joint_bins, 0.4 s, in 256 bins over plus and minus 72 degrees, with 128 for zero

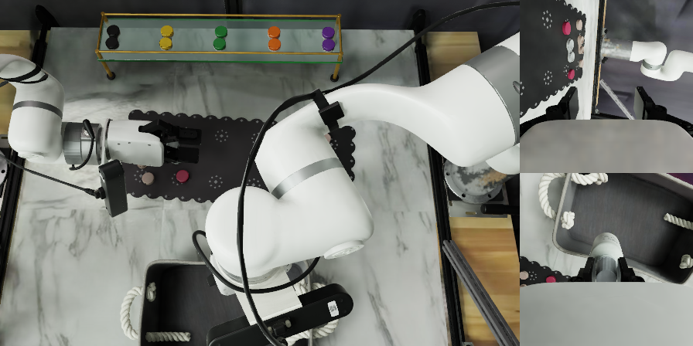R joints 27 10 -82 2 73 273, -241 -65 263, 0 0 -100, -37 93 0, 23. L joints 1 0 -18 178 64 -95, 11 49 142, 0 -98 -18, 10 -18 98, 66. Camera -340 -81 978, 34 1 -94, 1 -100 -1

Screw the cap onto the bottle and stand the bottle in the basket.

134 134 138 128 111 146 33 134 139 123 135 121 41 190
